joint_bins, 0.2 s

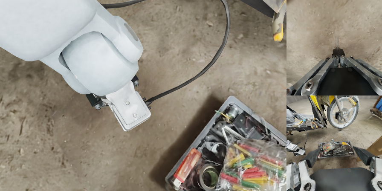R joints -104 44 54 125 46 -34 -6, 422 -335 377, 79 21 -58, 26 -96 1, 101. L joints -6 -85 109 -57 -58 30 22, 429 59 12, 0 0 -100, -100 3 0, 0. Camera 397 -82 762, 10 15 -98, 83 -55 0

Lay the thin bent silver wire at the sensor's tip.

128 128 128 128 128 128 128 255 127 130 128 126 129 128 127 0
